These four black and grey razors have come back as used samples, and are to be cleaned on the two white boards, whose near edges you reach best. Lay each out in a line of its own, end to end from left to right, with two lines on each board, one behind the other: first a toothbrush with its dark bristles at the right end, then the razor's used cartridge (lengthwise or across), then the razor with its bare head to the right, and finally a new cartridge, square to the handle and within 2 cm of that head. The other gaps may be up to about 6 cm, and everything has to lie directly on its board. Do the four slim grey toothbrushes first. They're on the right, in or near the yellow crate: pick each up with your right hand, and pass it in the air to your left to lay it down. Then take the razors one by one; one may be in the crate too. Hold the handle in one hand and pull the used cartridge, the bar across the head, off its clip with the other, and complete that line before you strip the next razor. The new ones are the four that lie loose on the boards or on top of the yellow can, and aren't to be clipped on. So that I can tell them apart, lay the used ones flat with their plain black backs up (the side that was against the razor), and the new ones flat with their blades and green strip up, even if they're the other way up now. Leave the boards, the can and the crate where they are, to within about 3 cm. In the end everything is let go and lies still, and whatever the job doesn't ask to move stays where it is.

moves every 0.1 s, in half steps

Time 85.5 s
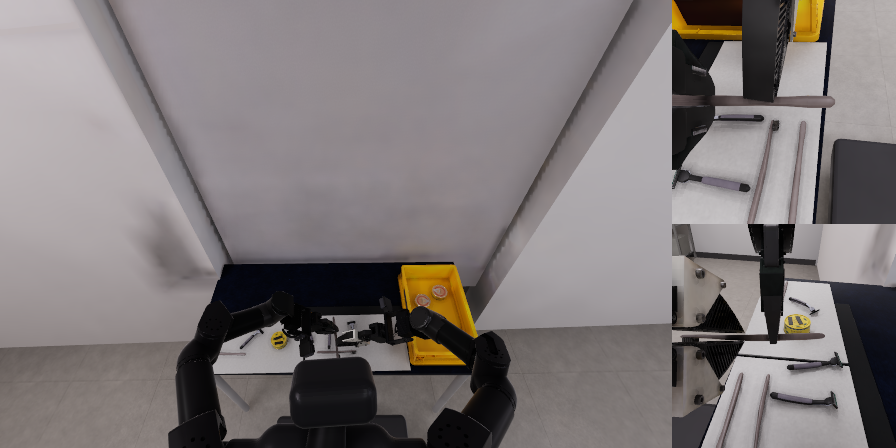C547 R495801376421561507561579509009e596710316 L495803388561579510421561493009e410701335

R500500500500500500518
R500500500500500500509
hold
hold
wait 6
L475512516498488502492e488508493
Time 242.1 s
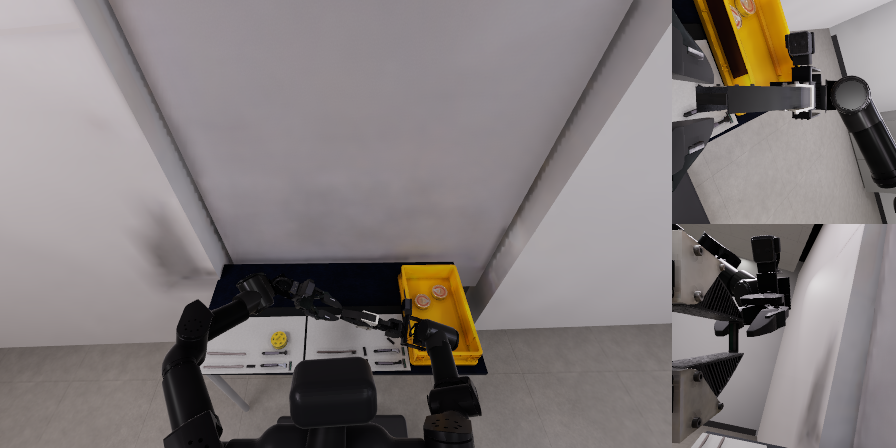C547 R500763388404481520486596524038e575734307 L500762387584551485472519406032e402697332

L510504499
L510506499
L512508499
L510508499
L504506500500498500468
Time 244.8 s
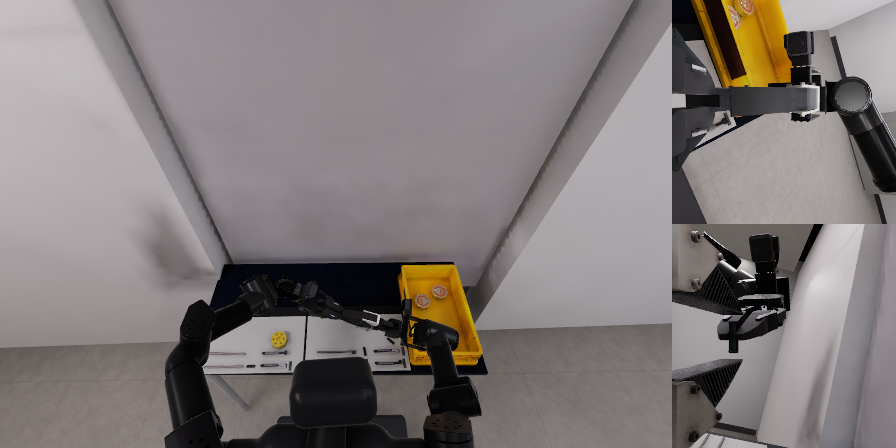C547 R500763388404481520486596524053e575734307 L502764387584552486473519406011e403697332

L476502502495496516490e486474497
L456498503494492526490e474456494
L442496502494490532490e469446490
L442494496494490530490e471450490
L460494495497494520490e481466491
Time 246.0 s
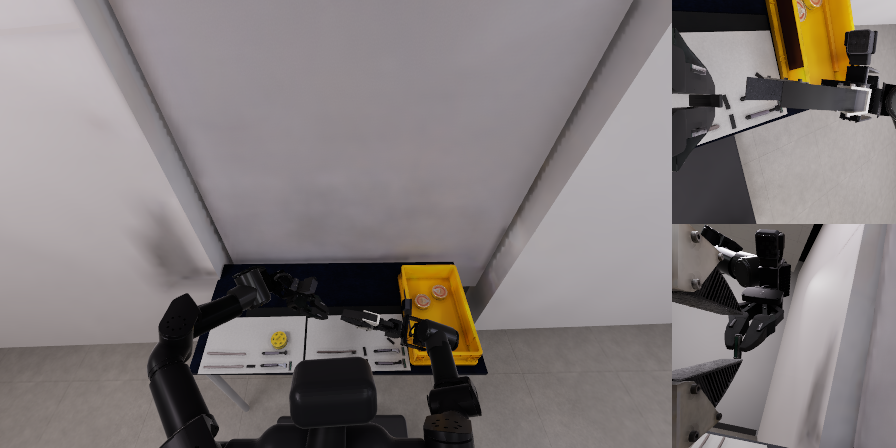C547 R500763388404481520486596524053e575734307 L486770388566574490480505402011e397688331

L359718509492476558490e520550505
L288774493491472578490e526570504
L357670485493484550490e518548501
L331654473497486554490e518552497
L259674475505486580490e528566494
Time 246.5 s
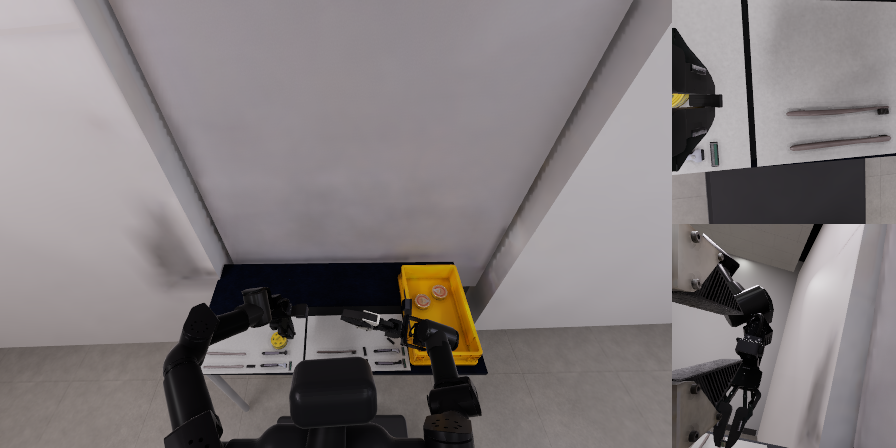C547 R500763388404481520486596524053e575734307 L440820388516599497497497400011e403700331

L320626461498490556490e518552493
L350580464501496546490e517546491
L333562485509500555490e521546491
L360550469501500544490e515542489
L449518487501500518490e508518495
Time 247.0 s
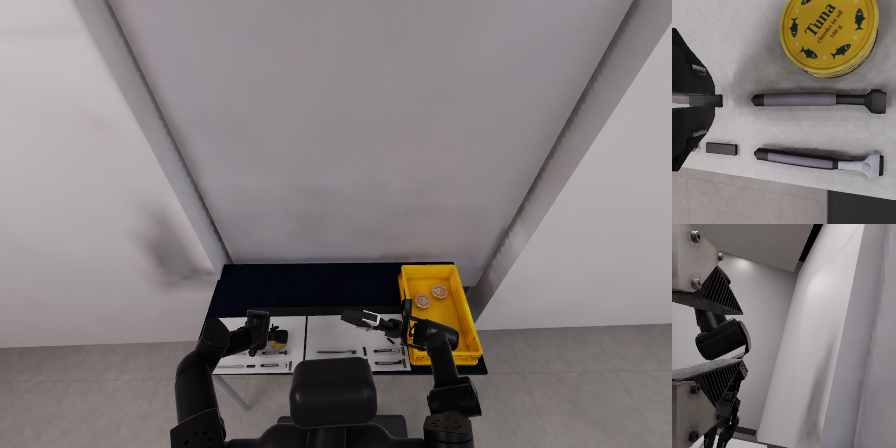C547 R500763388404481520486596524053e575734307 L400839381473596500501500400011e407712329

L496502502
L504502500
L504502498
L504502498
L504502498
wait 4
L500510500498500498490
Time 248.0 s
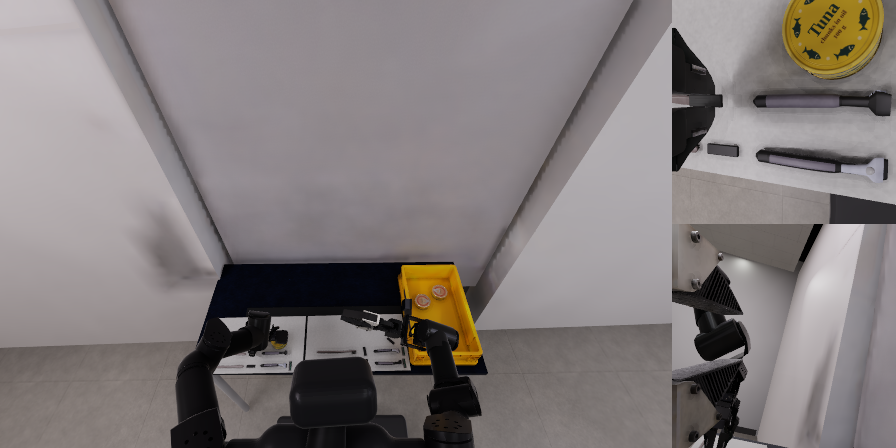C547 R500763388404481520486596524053e575734307 L400840381473596500501500400011e407713329

L500520500
L498524500500500498490
L498524500
L498514502500500498514
L498504502500500498510
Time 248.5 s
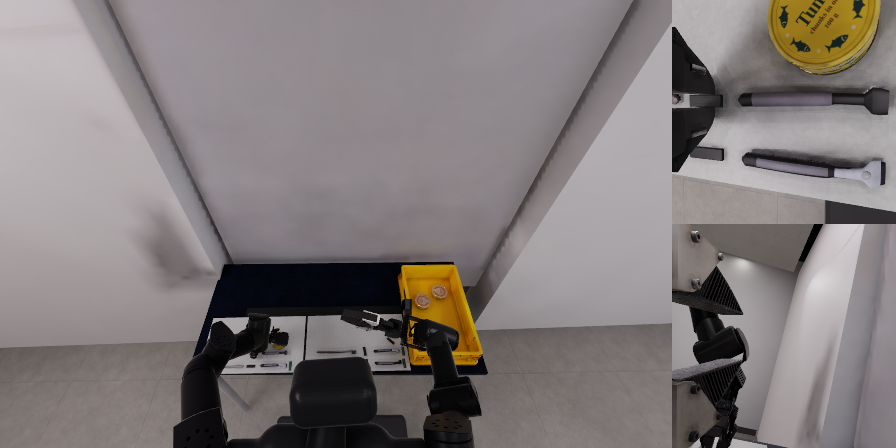C547 R500763388404481520486596524053e575734307 L401845381475597499501500400014e410717328

L496498502500498500507
L496498502
L496500502
hold
hold
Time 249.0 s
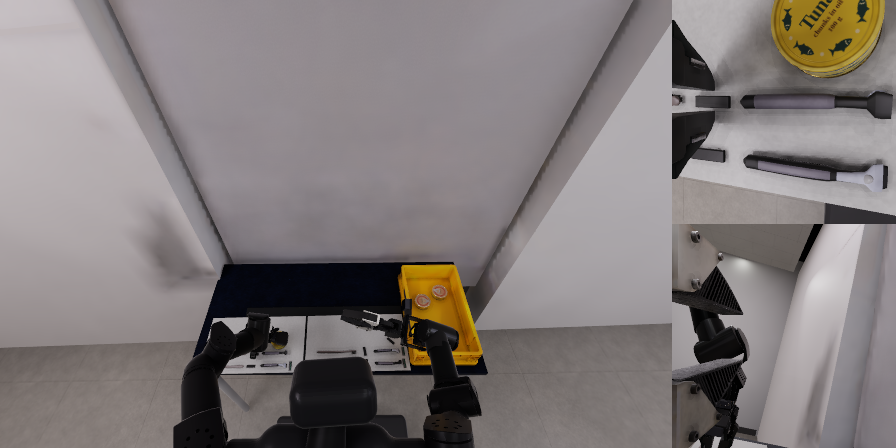C547 R500763388404481520486596524053e575734307 L400845381474597499502500400019e410716328

L510460501
L520422501
L518442507
L510482503
L500500494
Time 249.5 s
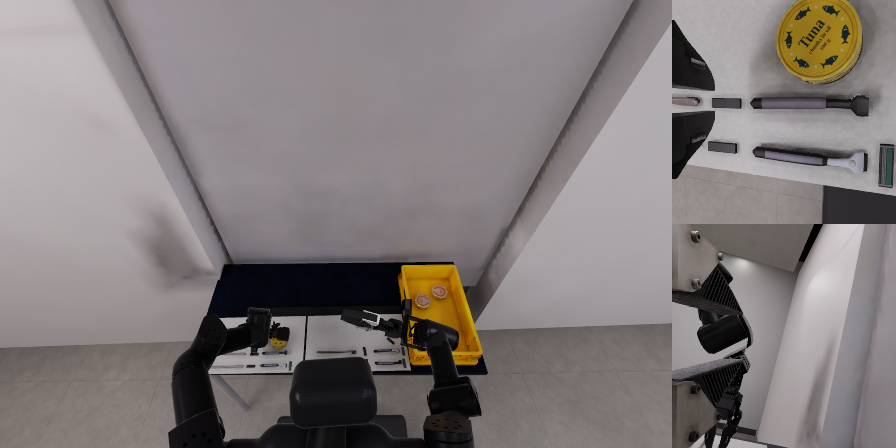C547 R500763388404481520486596524053e575734307 L403835382475597500502500400019e405709330

L496500498
hold
hold
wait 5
R494510496500498496500e500498502
R477540487499490482500e497494508
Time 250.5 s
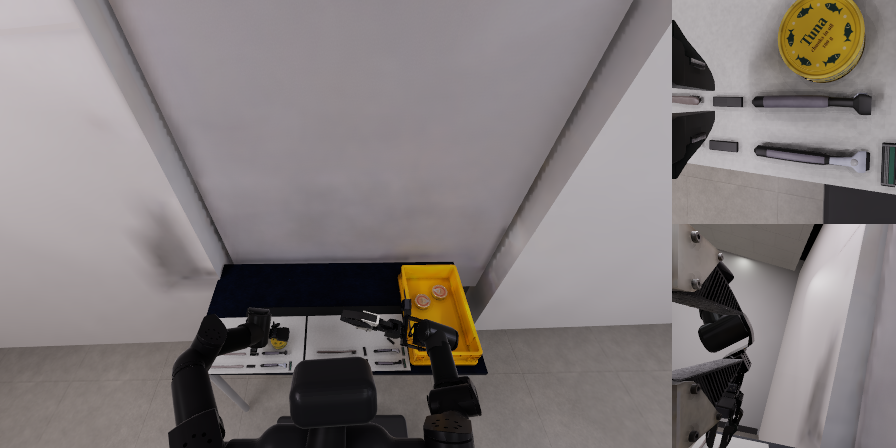C547 R499765387403484519489597523053e575734308 L403835381474597499502500400019e405709330

R460582471500482462500e495488518
R456616463501474446500e494482526
R475648452504468432500e492476534
R511668457509464420500e490472537
R556674469516464413500e491468540
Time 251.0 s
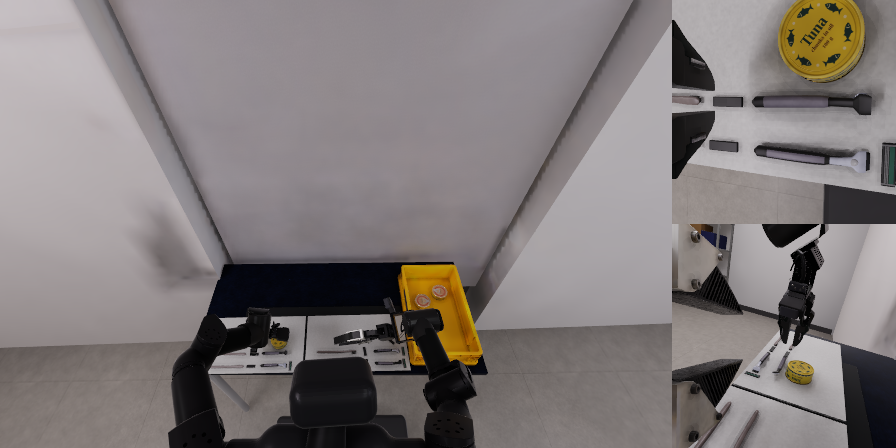C547 R495804375409542494538588530053e573729314 L403835381474597499502500400019e405709330

R601662492522464409500e492466538
R645640519526464407500e494464538
R673606549530466410500e494464536
R682566574533468416500e496466530
R673528585533472426500e498470524
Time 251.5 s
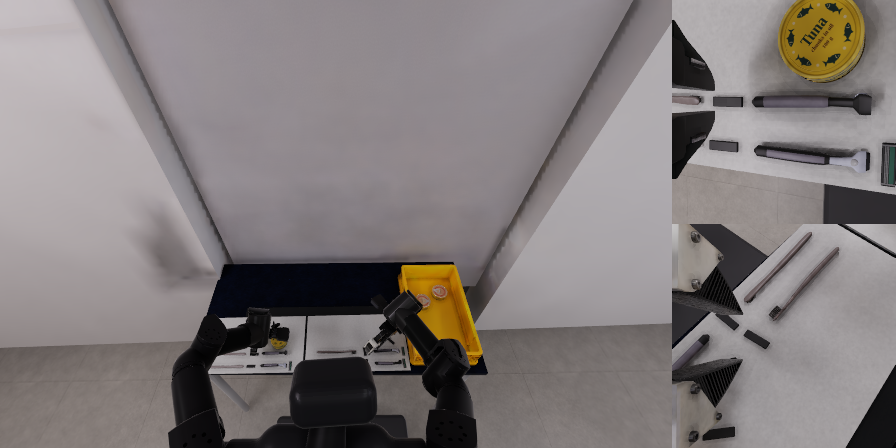C547 R535835383471595493573527563053e571722322 L403835381474597499502500400019e405709330

R651502584528476440500e501474520
R614486571521482455500e499478516
R569484548514490473500e499486510
R529490522507496490500e502494504
R508498504
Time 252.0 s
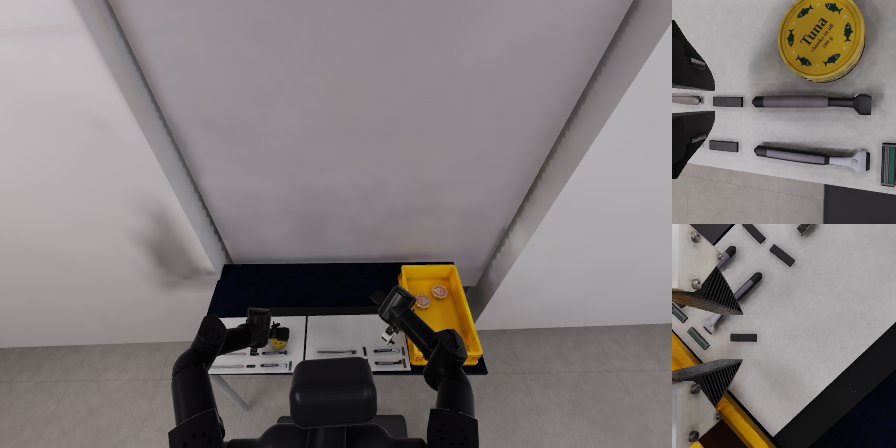C547 R555833395498600504569498572053e570718325 L403835381475597499502500400019e405709330

R504500500
hold
hold
R502522500500500500493
R502542500500500500493
R498550494498502498494
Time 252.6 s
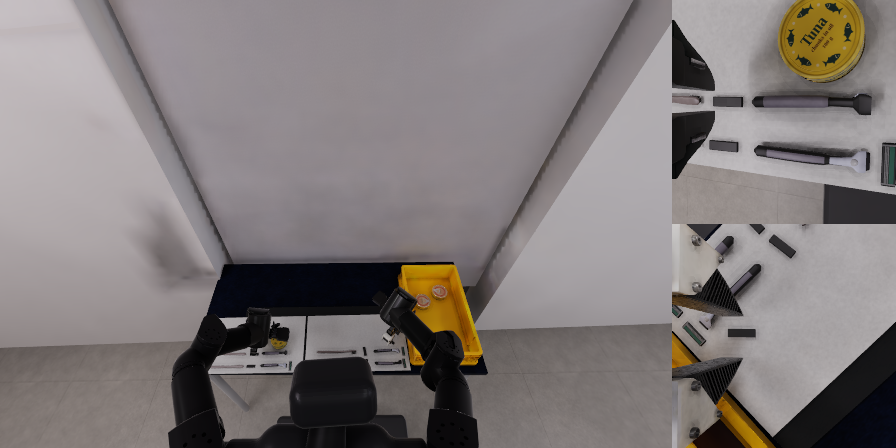C547 R556837396498600505569497572049e569719325 L403835381475597499502500400019e405709330

R494546494
R490534497
R494524498
R496510500500500500460
R496502502500500500460
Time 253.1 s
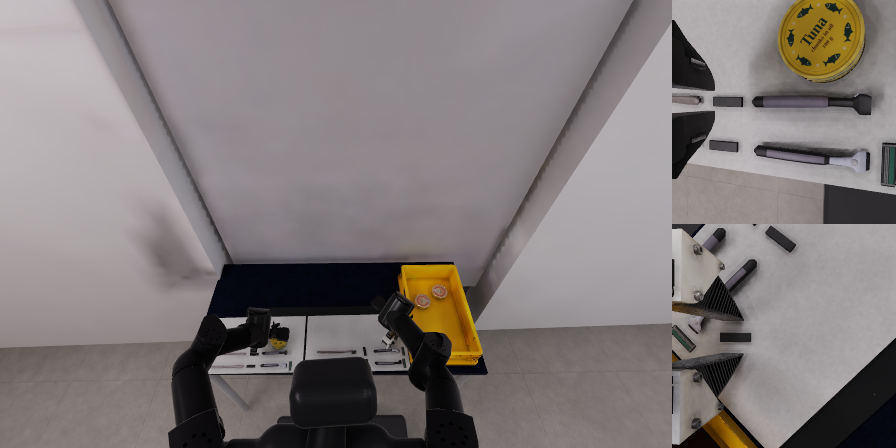C547 R556844395499600504570498572030e560720326 L403835381475597499502500400019e405709330

R498500504500498500462
R500500500500500500479
R500500500500500500491
R500500500500500500491
R502500500500500500491
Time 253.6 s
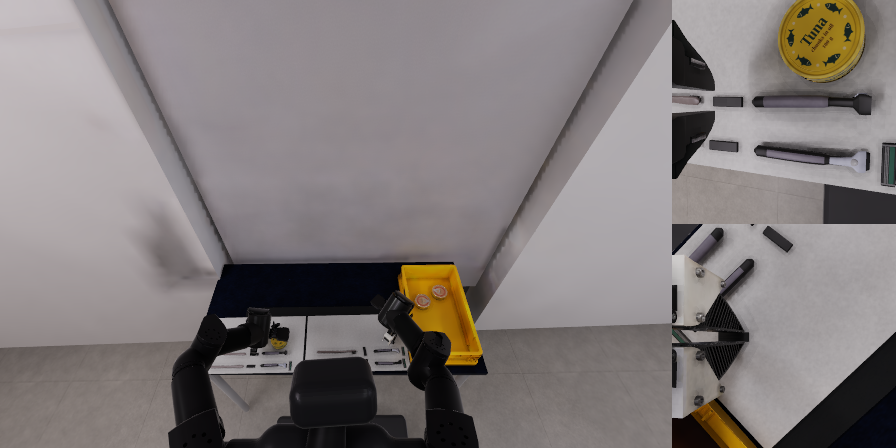C547 R555844396499600504569498572011e561720326 L403835381475597499502500400019e405709330

hold
R502474498
R502448496
R506434500
R510432501
R508430504
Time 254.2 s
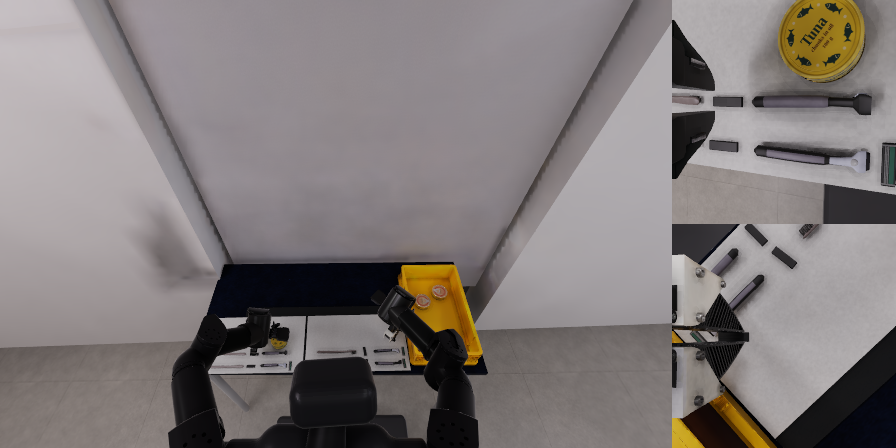C547 R555831394499600504569498572011e572718325 L403835381475597499502500400019e405709330

R505428508
R505428508
R506430506
R506458506
R506484506
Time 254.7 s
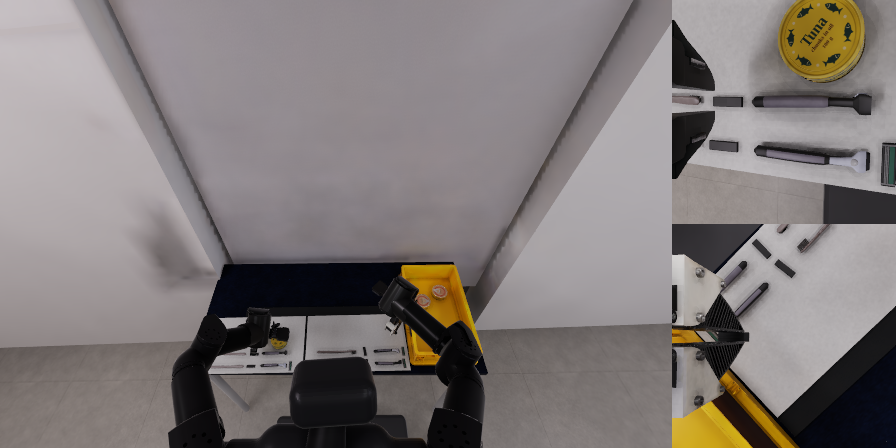C547 R555817396498600505569498572011e578713326 L403835381475597499502500400019e405709330

R504498498
hold
hold
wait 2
R487506487496502506491e498502500
R445520454484510527491e498512494
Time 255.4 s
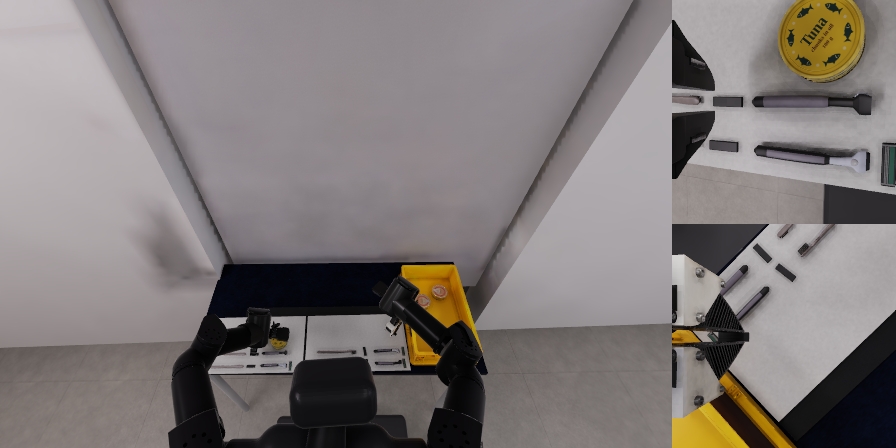C547 R552818393494600502570503571011e578714325 L403835381474597499502500400019e405709330

R389526419469520552491e499524486
R344512396459530576491e497534478
R314472400456538595491e502544468
R318422428457544606491e505548460
R354380471463548610491e503550456
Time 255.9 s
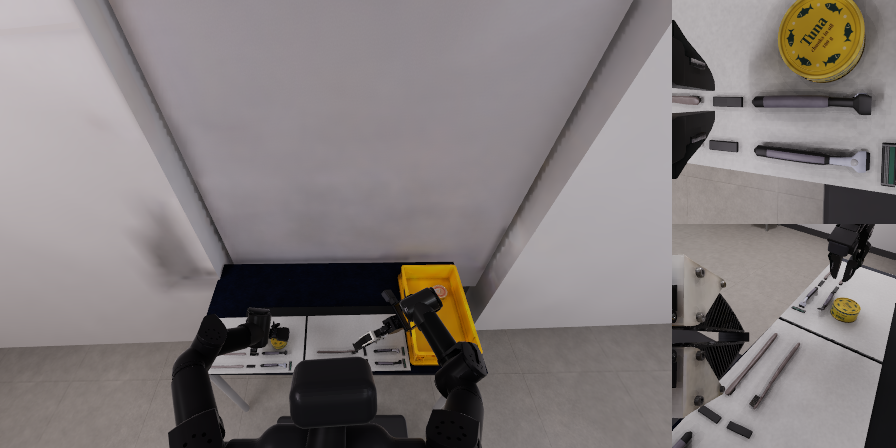C547 R510805374421560485552577537011e579722318 L403835381475597499502500400019e405709330

R409352516471552610491e503548454
R475350547480556601491e505544452
R526372558487552583491e507538454
R553410547492542562490e504528464
R542454529496526536490e504518476
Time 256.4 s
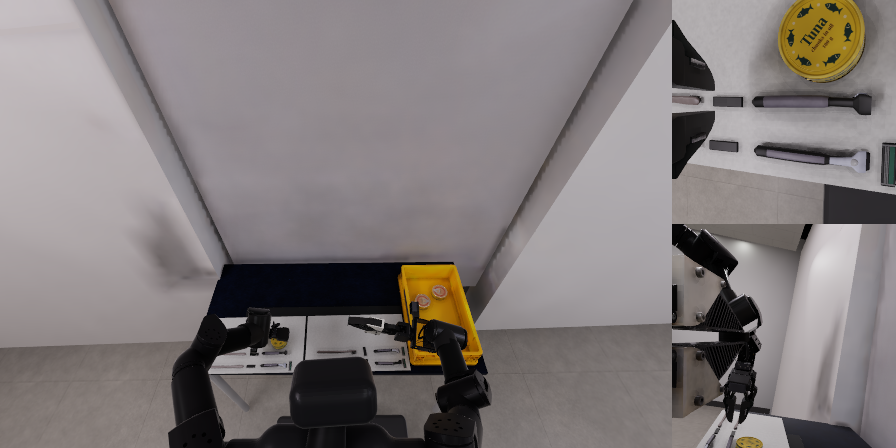C547 R508772385402491519494598517011e581730309 L403835381475597499502500400019e405709330

R519488509499510514491e501508490
hold
hold
R496498502
hold
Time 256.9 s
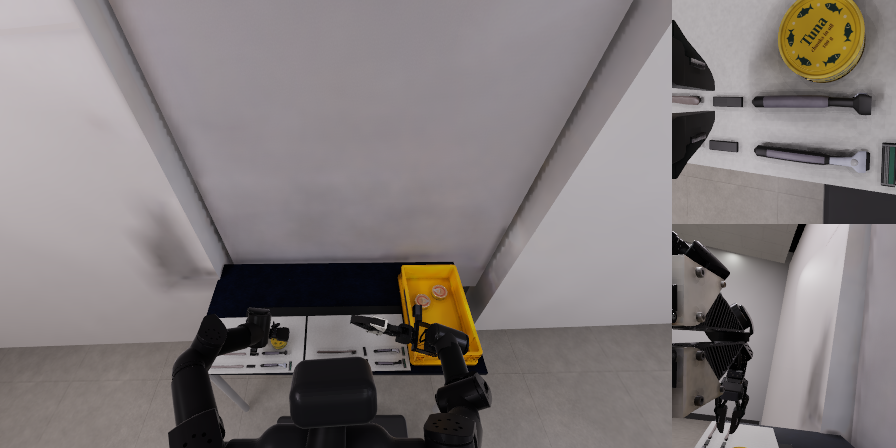C547 R510770387404485523489598517011e580731309 L403835381474597499502500400019e405709330

hold
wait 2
L528500500501502492500e496498500
L602494502496502470500e496494500
L702474509494504443500e498492502
L777428520495510422500e498488504
